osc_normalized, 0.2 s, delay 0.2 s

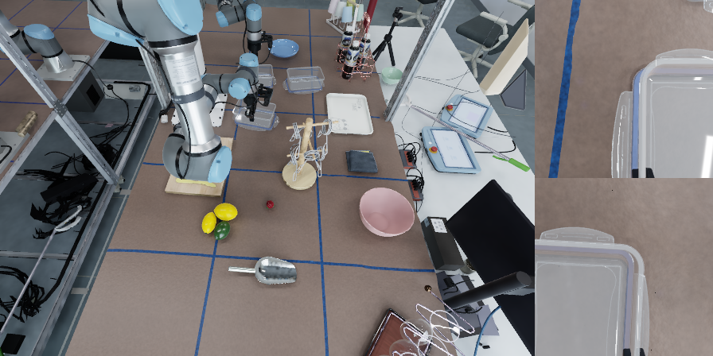R 278 -126 63, 0 0 -100, -20 -98 0, 8. L 261 303 62, -1 0 -100, 12 -99 0, 7. Camera 396 -1134 1002, -2 57 -82, 100 5 1

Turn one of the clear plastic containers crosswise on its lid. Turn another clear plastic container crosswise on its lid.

[0.050, -0.004, -0.001, 0.001, 0.001, 0.326, 0.83, -0.013, -0.020, 0.002, 0.001, 0.000, 0.315, 0.82]
